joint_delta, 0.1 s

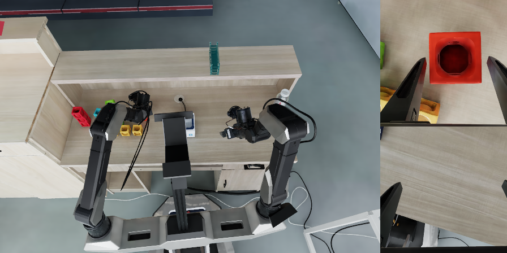R joints 14 95 -26 -30 -2 -1, 326 -256 140, 54 18 -82, 22 -97 -6, 106. L joints -23 135 -89 -7 27 -24, 527 180 74, 64 13 -76, 20 -98 0, 61. Camera -190 -30 1108, 50 -3 -87, -10 -99 -2

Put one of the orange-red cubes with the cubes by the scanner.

L505511489497495505498
